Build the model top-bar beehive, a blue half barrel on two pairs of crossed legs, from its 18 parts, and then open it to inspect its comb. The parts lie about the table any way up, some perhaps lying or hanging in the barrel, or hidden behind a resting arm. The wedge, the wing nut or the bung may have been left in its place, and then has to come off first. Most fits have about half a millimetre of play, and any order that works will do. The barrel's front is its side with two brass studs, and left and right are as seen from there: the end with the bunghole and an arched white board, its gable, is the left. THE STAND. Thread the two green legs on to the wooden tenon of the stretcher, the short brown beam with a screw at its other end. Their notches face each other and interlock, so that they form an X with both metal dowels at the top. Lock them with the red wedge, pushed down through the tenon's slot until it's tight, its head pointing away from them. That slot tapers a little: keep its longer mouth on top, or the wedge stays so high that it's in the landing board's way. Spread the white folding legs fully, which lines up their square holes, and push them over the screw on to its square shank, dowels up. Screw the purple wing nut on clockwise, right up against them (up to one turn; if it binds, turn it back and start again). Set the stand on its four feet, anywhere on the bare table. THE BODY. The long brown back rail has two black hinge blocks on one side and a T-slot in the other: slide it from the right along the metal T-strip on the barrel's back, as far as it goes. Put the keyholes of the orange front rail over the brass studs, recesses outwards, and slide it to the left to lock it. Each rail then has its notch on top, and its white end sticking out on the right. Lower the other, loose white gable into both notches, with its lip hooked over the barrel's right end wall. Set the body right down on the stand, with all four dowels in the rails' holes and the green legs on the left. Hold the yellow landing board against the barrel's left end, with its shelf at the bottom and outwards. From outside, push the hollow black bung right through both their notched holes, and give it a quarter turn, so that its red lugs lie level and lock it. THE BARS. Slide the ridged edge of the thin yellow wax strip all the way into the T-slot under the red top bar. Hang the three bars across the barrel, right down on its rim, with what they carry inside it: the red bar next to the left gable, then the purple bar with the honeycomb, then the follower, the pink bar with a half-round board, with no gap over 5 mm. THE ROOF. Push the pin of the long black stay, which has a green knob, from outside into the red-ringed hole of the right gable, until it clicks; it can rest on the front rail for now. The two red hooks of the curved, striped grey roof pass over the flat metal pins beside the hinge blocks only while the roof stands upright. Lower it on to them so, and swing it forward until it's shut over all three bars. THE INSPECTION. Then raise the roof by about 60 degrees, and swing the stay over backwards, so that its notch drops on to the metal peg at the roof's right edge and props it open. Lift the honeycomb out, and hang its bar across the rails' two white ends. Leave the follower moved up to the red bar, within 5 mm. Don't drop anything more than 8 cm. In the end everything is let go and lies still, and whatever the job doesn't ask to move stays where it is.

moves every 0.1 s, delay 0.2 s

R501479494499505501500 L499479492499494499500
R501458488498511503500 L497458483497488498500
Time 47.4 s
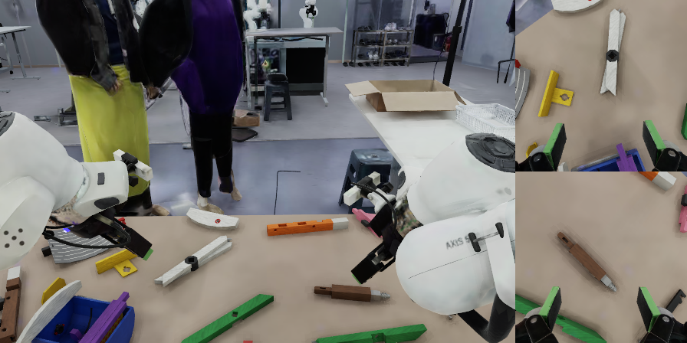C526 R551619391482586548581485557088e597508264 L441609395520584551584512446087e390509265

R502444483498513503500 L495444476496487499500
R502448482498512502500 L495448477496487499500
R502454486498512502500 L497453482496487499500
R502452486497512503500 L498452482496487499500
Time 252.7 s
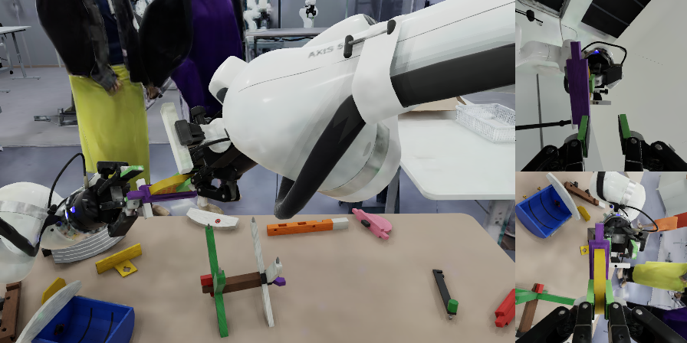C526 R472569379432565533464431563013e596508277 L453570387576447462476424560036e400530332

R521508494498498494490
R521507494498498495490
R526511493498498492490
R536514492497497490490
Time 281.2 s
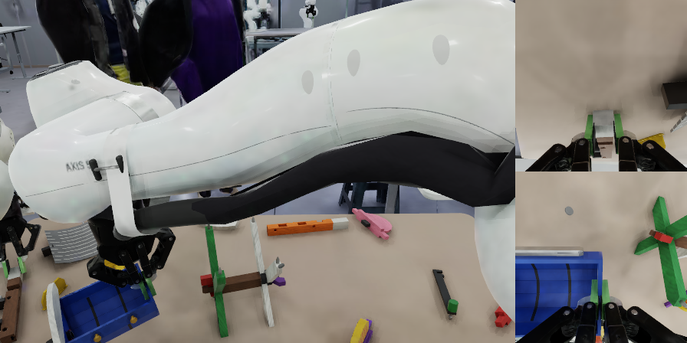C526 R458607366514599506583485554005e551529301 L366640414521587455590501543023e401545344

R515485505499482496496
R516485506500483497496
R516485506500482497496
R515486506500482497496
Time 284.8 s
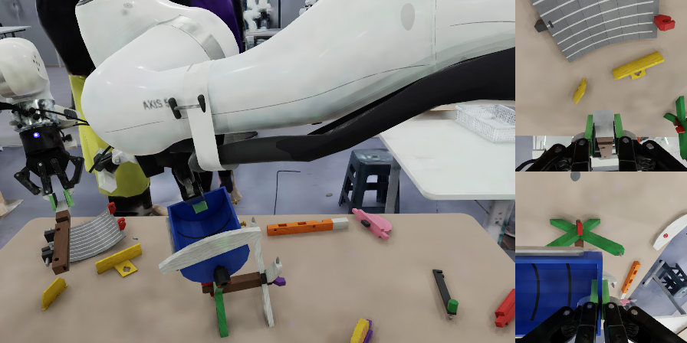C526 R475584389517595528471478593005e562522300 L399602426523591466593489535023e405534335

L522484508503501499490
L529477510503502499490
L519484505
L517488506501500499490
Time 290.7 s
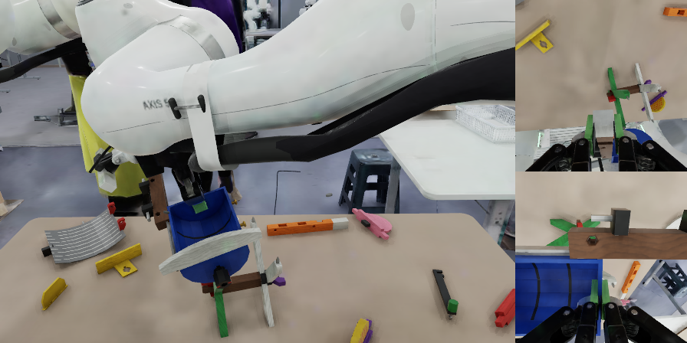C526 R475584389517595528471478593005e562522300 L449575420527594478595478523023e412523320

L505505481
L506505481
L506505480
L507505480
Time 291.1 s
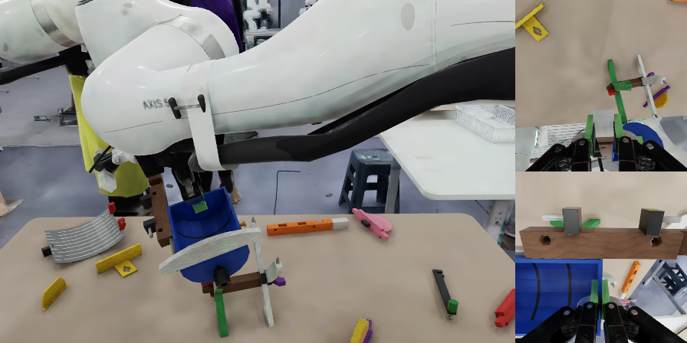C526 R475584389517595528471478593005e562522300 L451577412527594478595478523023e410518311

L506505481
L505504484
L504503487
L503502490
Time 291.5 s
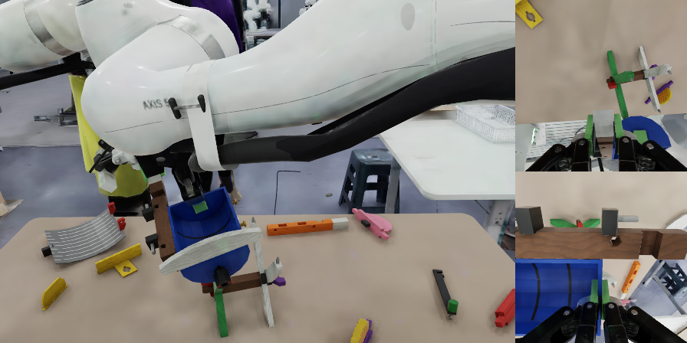C526 R475584389517595528471478593005e562522300 L454579405527594478595478524023e407514305

L503502492501500500490
L502502493
L502502493
L502502494
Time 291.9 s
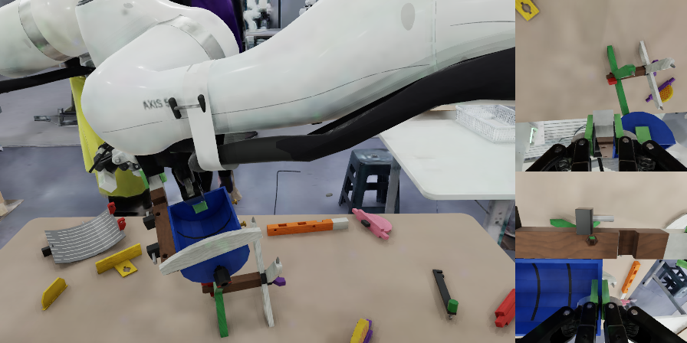C526 R475584389517595528471478593005e562522300 L455580401527594479595478523023e404513302

L502502494
L502502494
L501501497
hold
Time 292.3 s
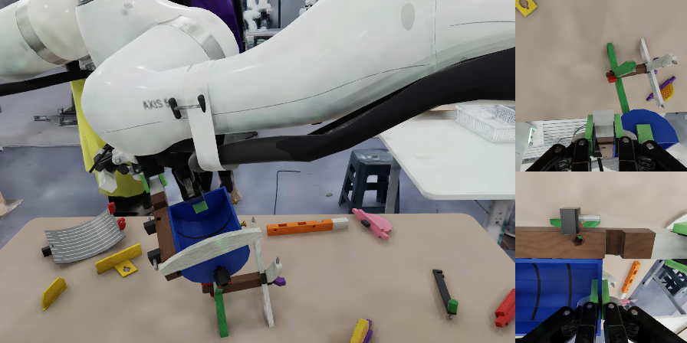C526 R475584389517595528471478593005e562522300 L455580399527594479595478523023e403512300

hold
hold
L500500499500500500514
L500500499500500500512
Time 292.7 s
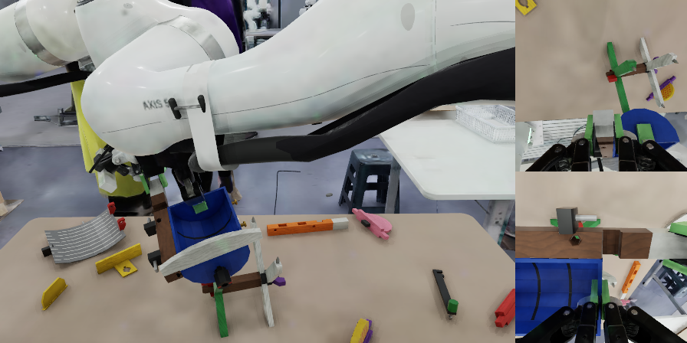C526 R475584389517595528471478593005e562522300 L455580399527594479595477523023e402512299

L500500499500500500512
L500500500500500500505
hold
hold
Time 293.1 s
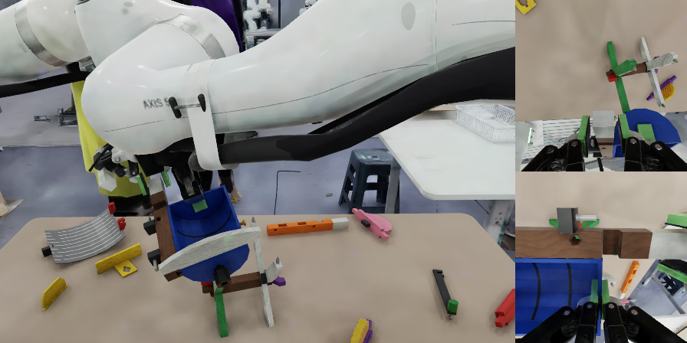C526 R475584389517594528471478593005e562522300 L456581399527594479595478523035e402512299

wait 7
L498493502
L496486504
L494481504
L494483504
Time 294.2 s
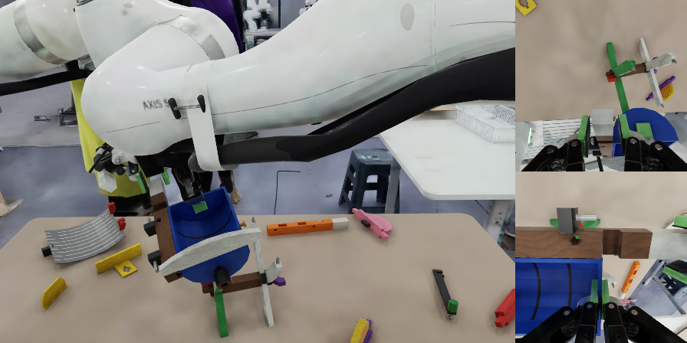C526 R475584389517595528471478593005e562522300 L455578400528594480595477523035e402512300

L497491502
L500498500
L501502499
hold
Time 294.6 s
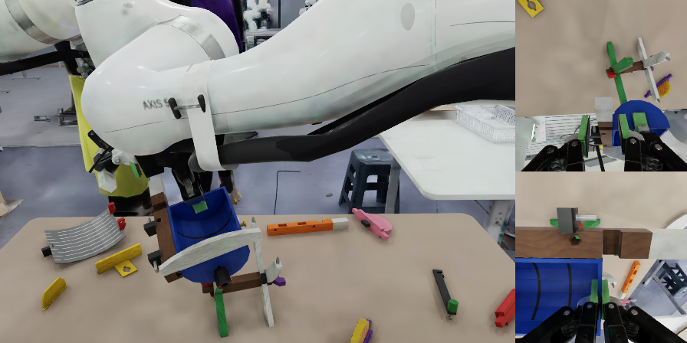C526 R475584389517595528471478593005e562522300 L453573400527594479595478523035e403512300

hold
hold
R511497491 L507506506503505499500
R523494482 L514512512506510498500
R527492478 L516515514506510498500
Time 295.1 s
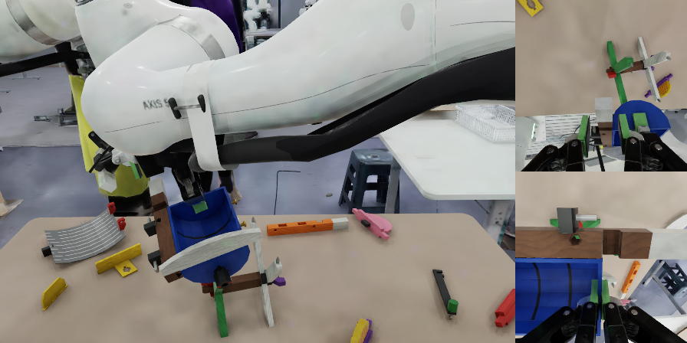C526 R476584388518595528471478593005e564520298 L454574401527594480595477520035e404512301

R526493480 L515514514505509498500
R524496481 L513511515506510497500
R524496482 L514511514506510498500
R525491482 L515513514506510498500
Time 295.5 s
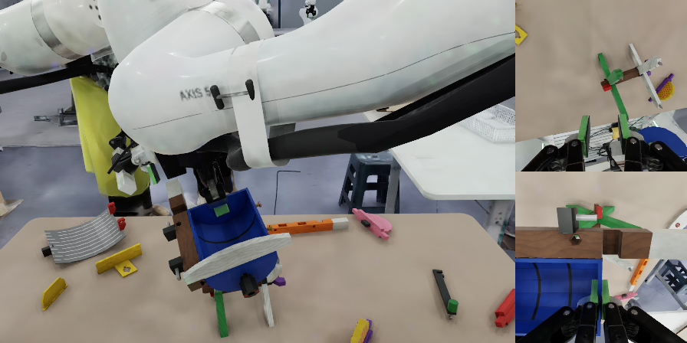C526 R488581379518595528471478593005e574514290 L460580407528595484596472503035e407514304

R526490483 L516512515506511498500
R525490485 L514512515506510498500
R523483491 L515514516506511498500
R521476498 L517514517507512497500
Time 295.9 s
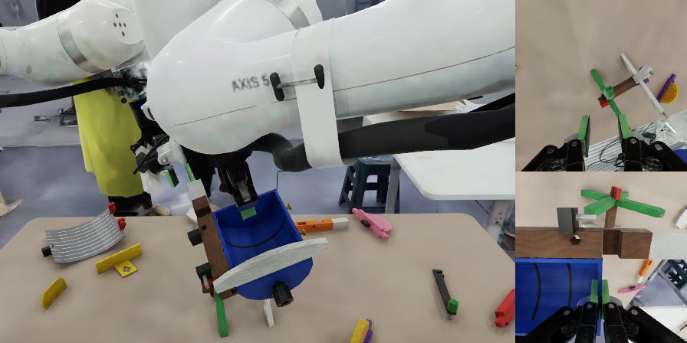C526 R499576372517594528471478593005e583510281 L467586413528595489594471485035e411516307

R517478502 L514512514505509498500
R507490501 L516513516506510498500
L519514519508514497500
R498503501 L514512514506509498500
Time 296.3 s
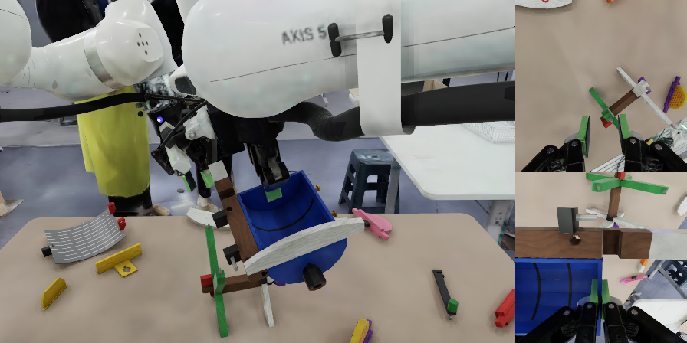C526 R505569371517595528471478593005e588508277 L472590418529595492590470470035e415519311

L514514514505509498500
L517512516508513497500
L514512514505509498500
L515515514505509499500
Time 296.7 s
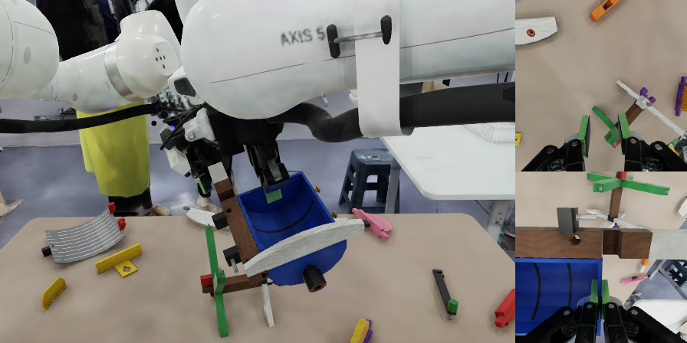C526 R505569371517595528471478593005e588508277 L480596425532595498581471449035e419523315

L518511517507513497500
L514511513505508498500
L514516514505509498500
L518513516508514497500
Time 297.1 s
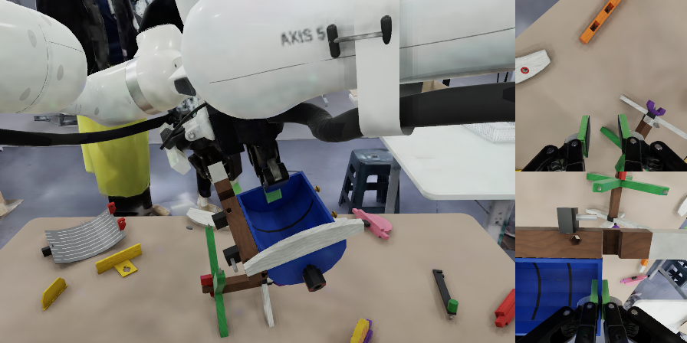C526 R505569371517595528471478593005e588508277 L486603431534594500573474436035e423527320

L515511513505509498500
L515516514505508498500
L518513515508513497500
L514512512505509498500
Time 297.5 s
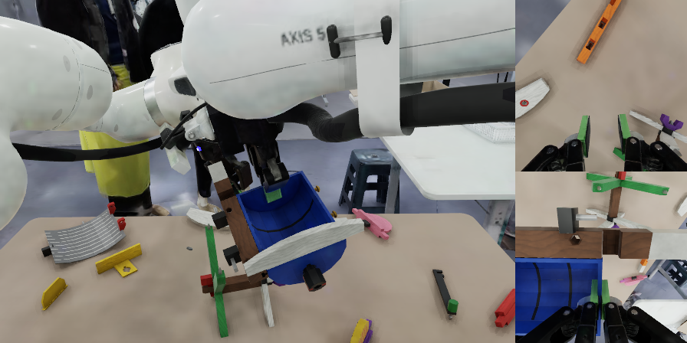C526 R505569371517595528471478593005e588508277 L492608436537593503561479423035e426532325

L514517513505509498500
L518514515508513497500
L514513512505508498500
L515516513505509498500
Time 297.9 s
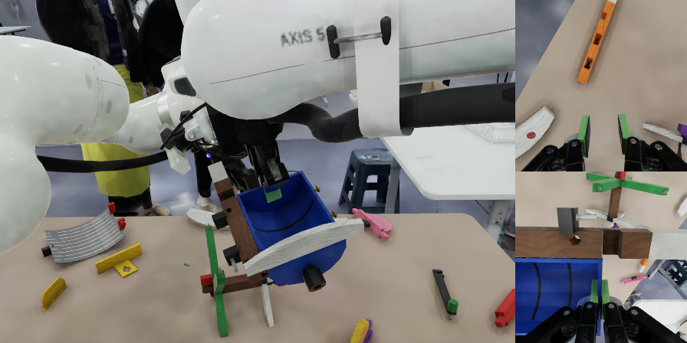C526 R505569371517595528471478593005e588508277 L499614442541591506545485412035e428538329

L519513514507514497500
L514513511505509498500
L513516511505507498500
L514510509506510498500
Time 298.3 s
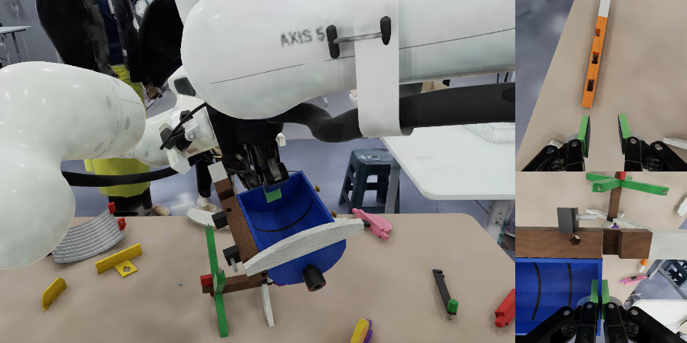C526 R505569371517595528471478593005e588508277 L505622447545589507532491406035e430545334

L515514510505510498500
L508511508502505499500
L507505505502503499500
L506504502502503499500
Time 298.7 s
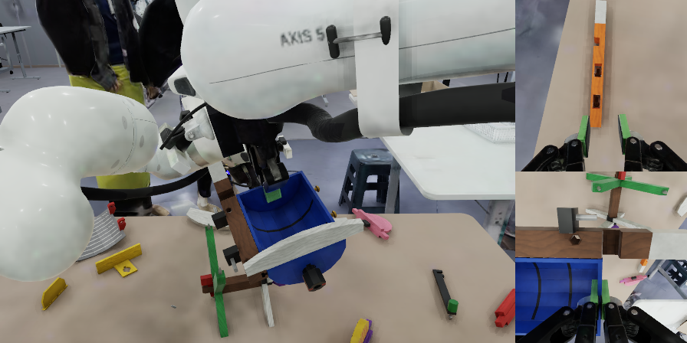C526 R505569371517595528471478593005e588508277 L510627450547588508521497402035e431551337

L507509503502503499500
L506509504502503499500
L506505503501503499500
L505504502
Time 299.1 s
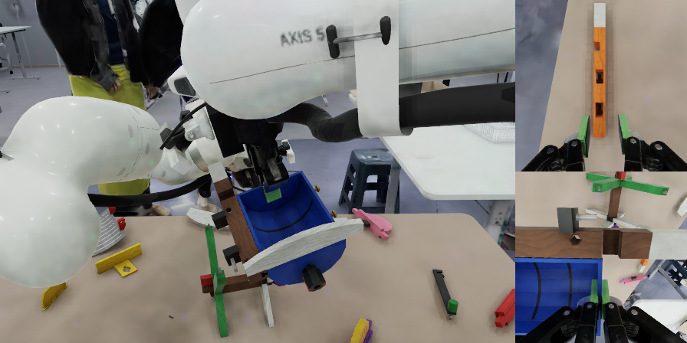C526 R505569371517595528471478593005e588508277 L512630451548587508517500401035e432555339

L505506502501502499500
L505506503502503499500
L504503502
L502501501
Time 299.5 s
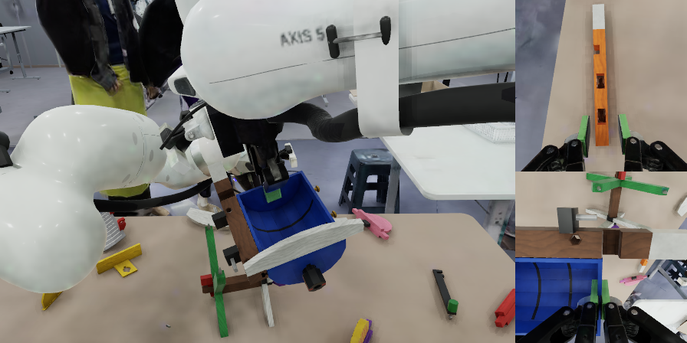C526 R505569371517595528471478593005e588508277 L514632452550586508514502401035e432557340

hold
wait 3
L503507501
L505513502499500500500
L504511502
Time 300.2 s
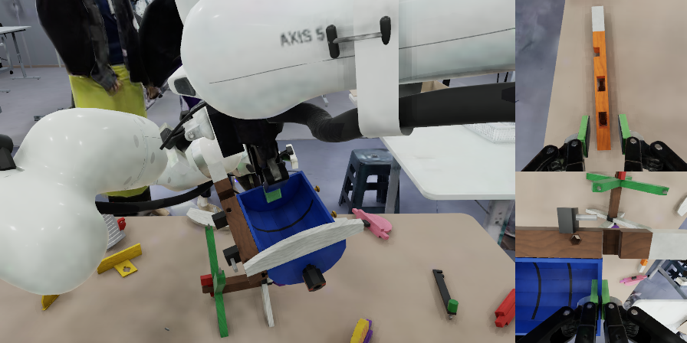C526 R505569371517595528471478593005e588508277 L514632452550586508513502401035e433559341

L503507502
L503504500
L504507500
L503505501
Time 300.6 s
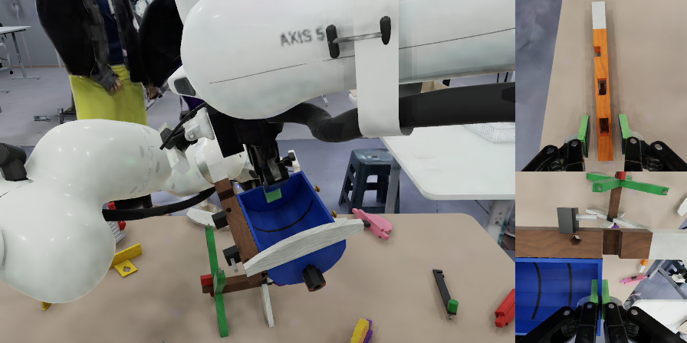C526 R505569371517595528471478593005e588508277 L516637453550586507513501401035e433563342

L503504501
L503504501
L504507501
L503506501
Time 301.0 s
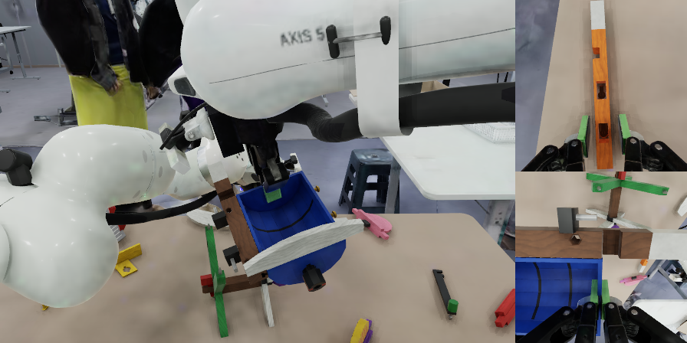C526 R505569371517595528471478593005e588508277 L517639453550586507513501401035e434565343

L502502501
hold
L500500500500500501465
L500501500499500501465
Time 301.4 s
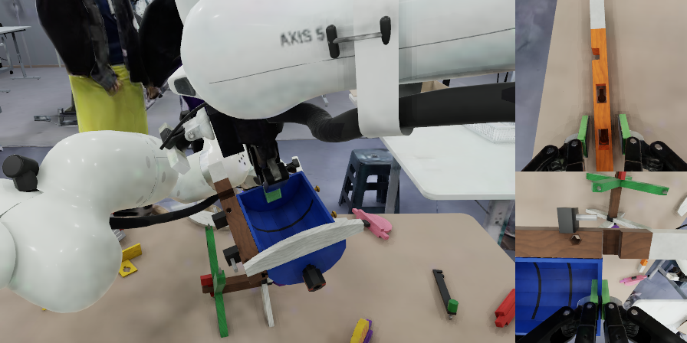C526 R505569371517595528471478593005e588508277 L518640453550586507513501401035e434567343

L500501500500500501468
L499500501500500500477
L499500500500500500482
L499500500500500500482
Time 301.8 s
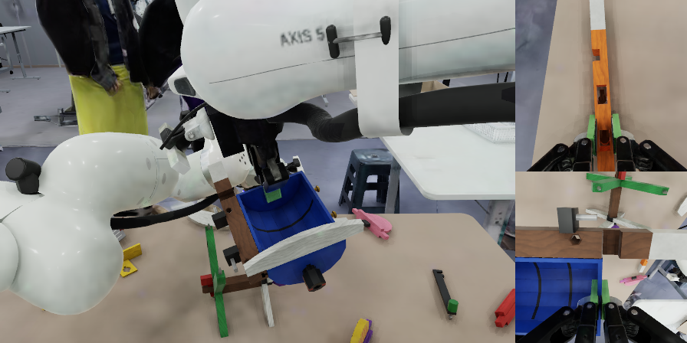C526 R505569371517595528471478593005e588508277 L518640453550586507513500401018e434568343

L500500499500500500482
L500500499
hold
hold
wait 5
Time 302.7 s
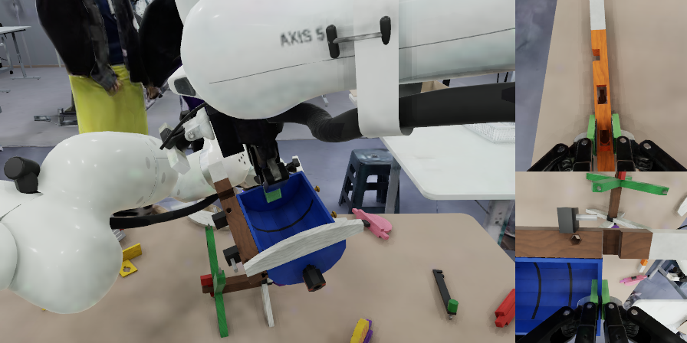C526 R505569371517595528471478593005e587508278 L518640453550586507513500401018e434566343

R505500494497507498496 L498486502
R510501489494514496496 L497471503501499499490
R506500491495510497496 L497474502
R503500495497508498496 L493478503502498499490
R507501492497510498496 L491478508503497497490
R508501490495511497496 L489467510504497495490
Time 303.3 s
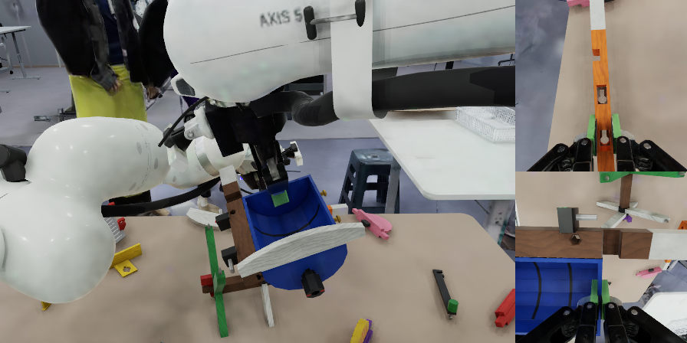C526 R508570368525595519485484598005e584509280 L517630454551585509515502401018e432561342

R503500494497507499496 L491476504502499497490
R504500494497507498496 L493481505502498497490
R506500492497509498496 L494476508503497496490
R507501490495511497496 L489465511504497495490
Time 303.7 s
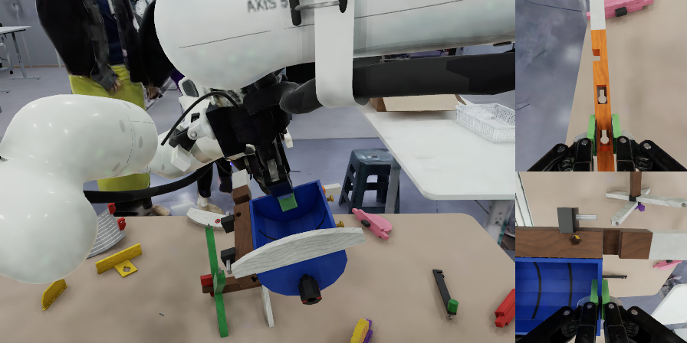C526 R511570365530595511498489599005e582510282 L513620458555582515518505402018e429554340

R503501495497507499496 L491476505502498497490
R504501494497507498496 L493481505502498497490
R506500492497509498496 L494476508503497496490
R508501490495511497496 L489465510504497495490
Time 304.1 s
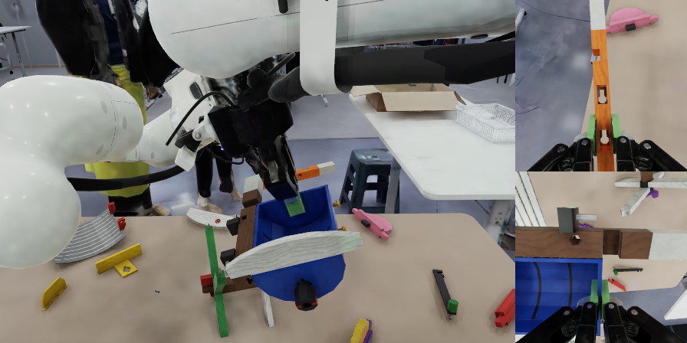C526 R514570362534594502510494599005e581510284 L510609461559578520523508403018e426548338

R504500495497507499496 L491476505502499497490
R504501494497507498496 L493480505503498497490
R506501491497510498496 L493475507503497496490
R507501490495511497496 L489465507504497496490
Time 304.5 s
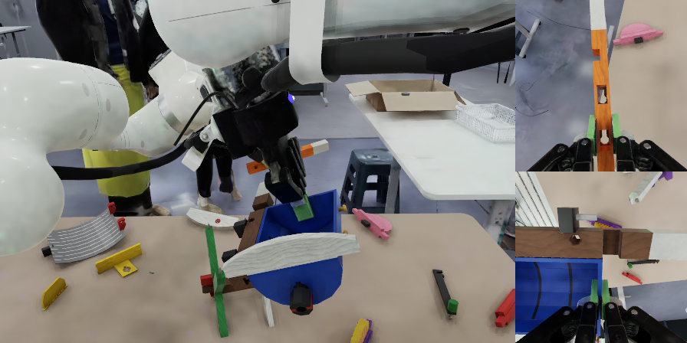C526 R517571359537593494522498597005e579511286 L506598464562574526527512404018e424544337

R504501495497507499496 L491477503502499498490
R504501494497507498496 L493480501502499497490
R506501491497510498496 L492474500503498496490
R508502490495511497496 L486464499505497496490
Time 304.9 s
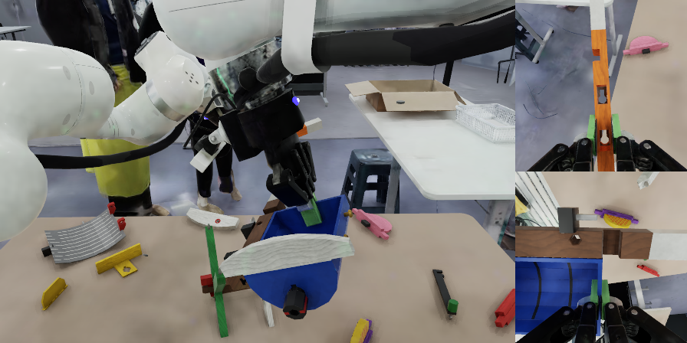C526 R519571356539591484535501594005e578512288 L503587466564570531530514406018e421539334

R504501495497507499496 L490476497503499498490
R504501494497507498496 L493481499502499497490
R505501492497510498496 L492475501503498496490
R507502491495511498496 L487464500505497496490
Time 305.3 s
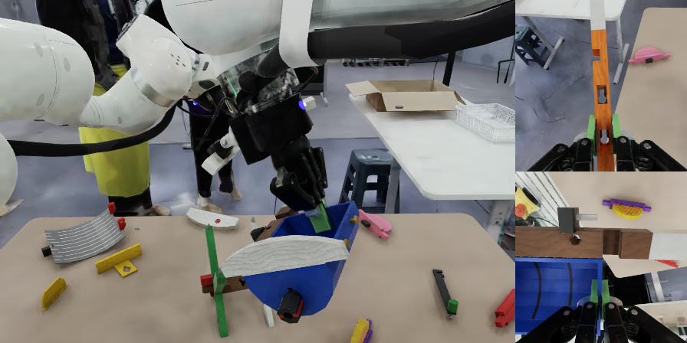C526 R522572353540588475546504588005e578512290 L499575466567565537534517408018e418533330

R504502495497507499496 L491476497503499498490
R504502494497507498496 L492480499502499498490
R504503493496510497496 L491475501503498496490
R506504493495511497496 L487463499504497496490
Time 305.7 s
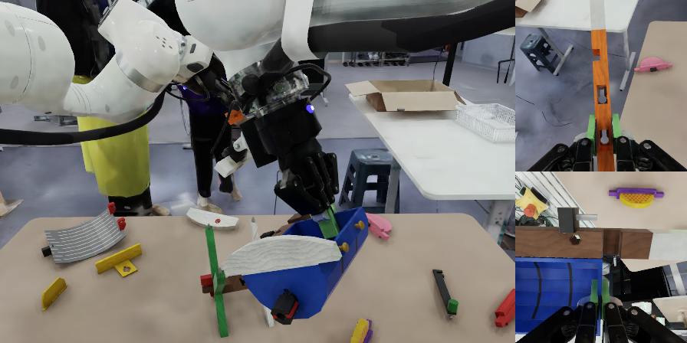C526 R524573351539586466557506582005e578513291 L495564466568560542537521410018e415529326

R503503497497507499496 L491476496503499498490
R500501498497507499496 L492480496503499498490
R499502498497510498496 L491476495504498497490
R501505501495512497496 L488465491504498496490
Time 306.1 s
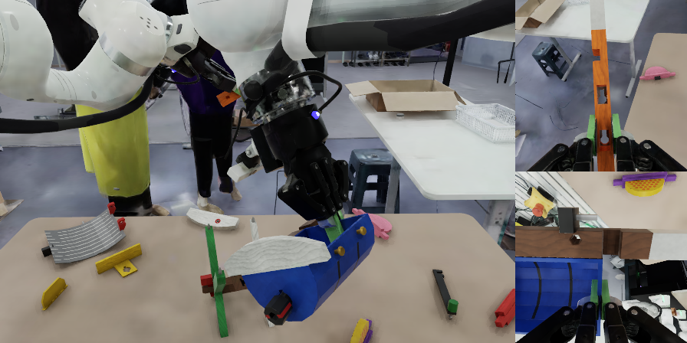C526 R526574349536583457568508573005e577513294 L490553465569555547541524412018e412525322

R500504501497507498496 L491477492502499498490
R497502501497507499496 L492481494503499498490
R494501503497510498496 L492477492504499497490
R494503506495512497496 L489465486505498496490
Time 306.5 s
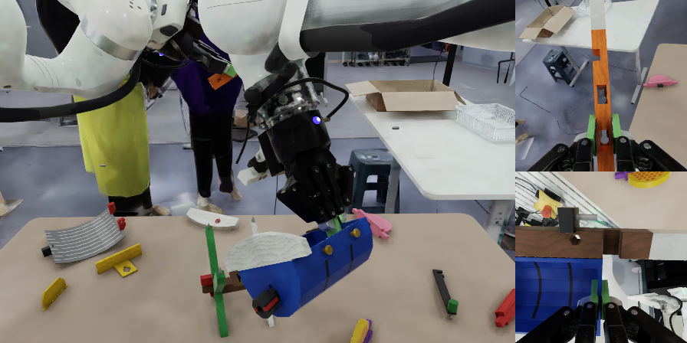C526 R526576350533579449577509564005e576515298 L486542462570550551544526414018e409520316

R495503506496507498496 L491477489502499498490
R493500504497507499496 L492481493503499498490
R493498504497509498496 L492477493504499498490
R493500507495511497496 L488466487505498497490
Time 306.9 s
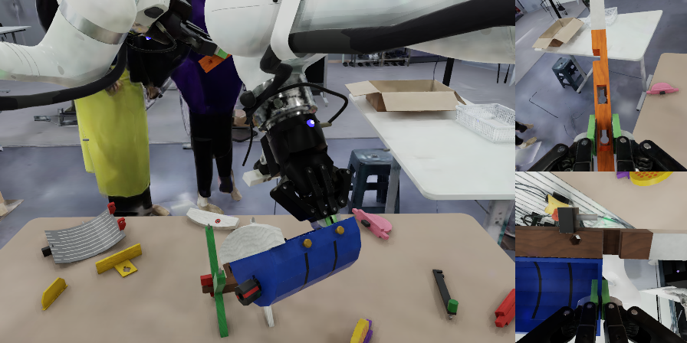C526 R524577352529575441585509552005e573519304 L483531458571544555547529416018e407516310

R495502506496508498496 L492478489502499498490
R493500504497507499496 L493482489502499498490
R493498504497509498496 L493479487503500498490
R492500507496511497496 L490468479505499497490
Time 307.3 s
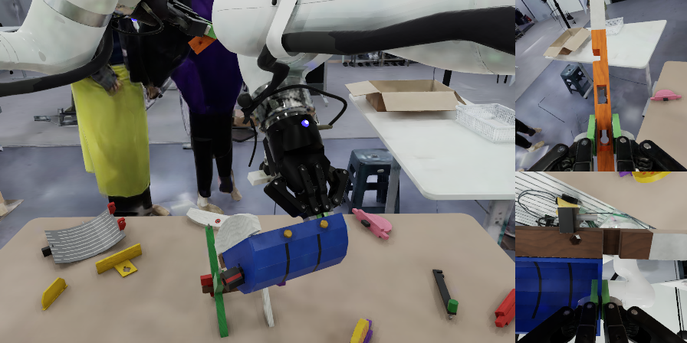C526 R522577354523571434591509541005e571522309 L479521454571539558549531419018e404513304

R495503506497508498496 L492480485503500498490
R494500504497508498496 L494484487503500498490
R492497504496510498496 L494479486504499498490
R491499508495511498496 L491470478505499498490
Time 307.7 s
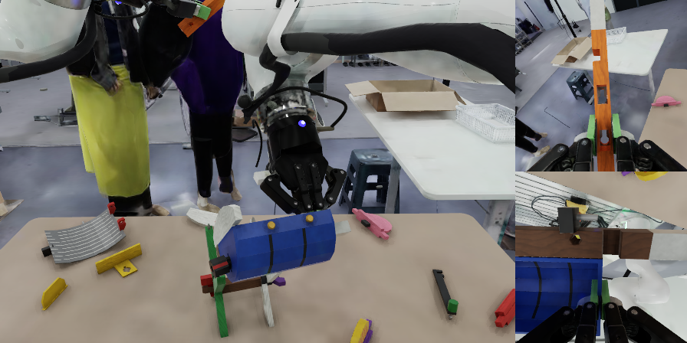C526 R520578357517568429595507529005e570525313 L476511447572534561551534421018e401511297

R494501507497507498496 L494481483
R493499504497507498496 L494485486503500499490
R491498504497510497496 L494481483504500498490
R491500508495512498496 L492472473505500497490
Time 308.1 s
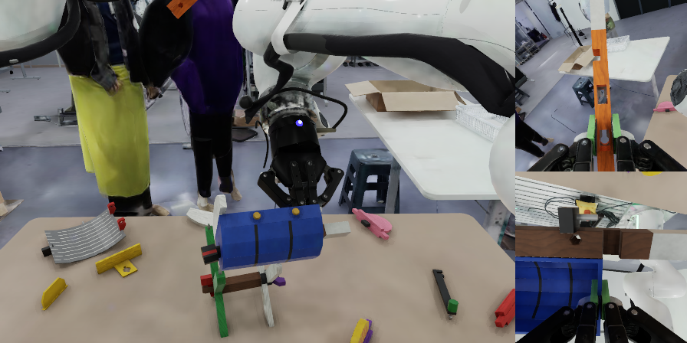C526 R517578359509564423599504516005e570529318 L473502440572529563552538423018e398509289

R495501507497507499495 L495483480
R493499505497507498496 L496487483503500499490
R491498505497509497495 L496484480504500499490
R490499508495512498495 L494476470505500498490
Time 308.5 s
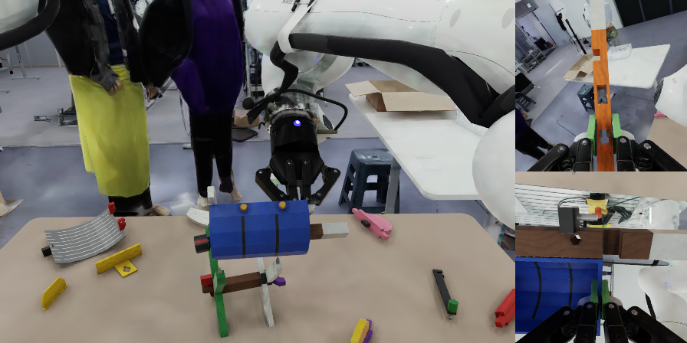C526 R515579362501560420600501503005e570532322 L470494432573524564553540425018e395508281

R495500506496508498495 L495485478
R493499505497507498495 L497489482502501499490
R491499505497509497495 L498486478504501499490
R490500509496512498496 L496479468505501499490
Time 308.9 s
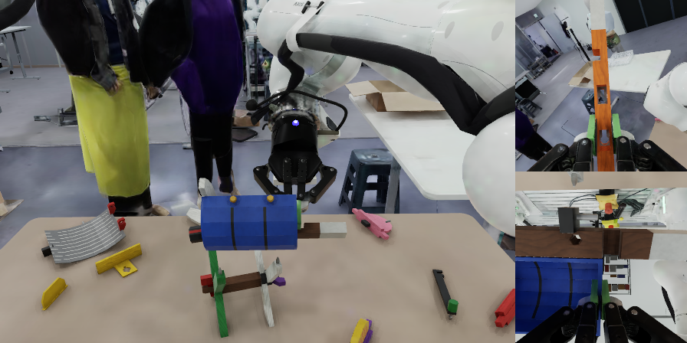C526 R512579365493556417599498490005e571534324 L468487422573519565553543427018e392508272

R495500507497508499495 L496488477503501499490
R497499501498503500495 L498492480503501500490
R497499497 L499490476504501500490
R498499499 L497484464504502499490
